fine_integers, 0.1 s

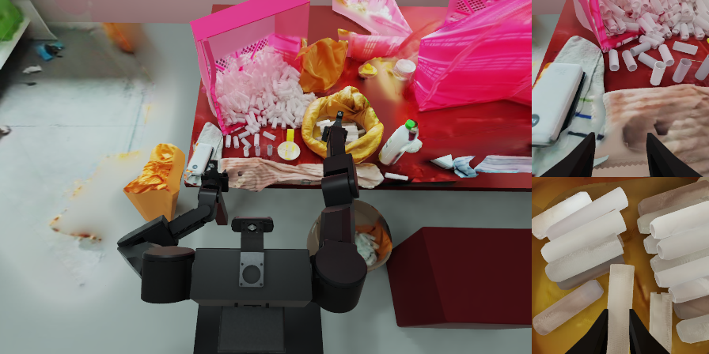R 704 -329 43, 50 -13 -85, -25 -97 -1, 16. L 465 160 129, 88 -8 -47, -9 -100 0, 40. Camera -144 -30 1198, 48 0 -88, 2 -100 0
70420,-32924,4332,29399,-3825,8261,1588,46476,15969,12913,26518,-1138,15927,3989

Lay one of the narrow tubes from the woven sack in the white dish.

70829,-33111,5043,29254,-3817,8453,1230,46487,15970,12897,26523,-1141,15922,4046
